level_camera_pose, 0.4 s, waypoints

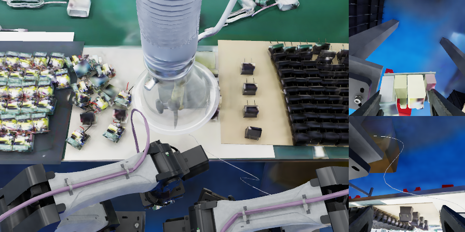R 127 829 133, 27 87 41, -91 9 41, 68. L -39 836 157, -7 100 -4, 94 8 32, 43. Camera 909, 0 91 41, 100 0 0
R532707283527587541409509541068 L490709289493600496594508532043

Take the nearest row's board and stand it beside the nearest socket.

R531705286523585547410501544068 L494708291498600499596502529032
